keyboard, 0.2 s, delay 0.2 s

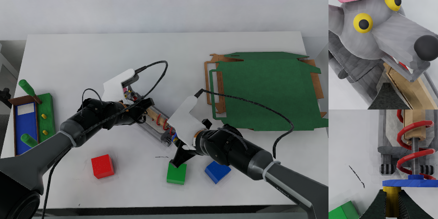R 32 759 251, -38 87 31, 62 0 78, 13. L -83 773 341, 30 89 36, 87 -41 28, 0. Camera 850, -1 91 42, 100 1 0

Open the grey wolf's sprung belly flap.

R> d2 f4 w2 x13
